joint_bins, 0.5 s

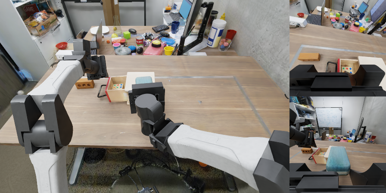R joints 46 101 62 27 39 7, 419 32 169, 98 11 -16, 11 -99 2, 70. L joints 3 130 121 -31 7 -7, 597 251 140, 76 -9 -64, 3 -98 18, 48. Camera 13 24 621, 69 2 -73, 2 -100 -1

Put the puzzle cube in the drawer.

102 187 201 117 105 123 102 153 147 125 132 156 137 105
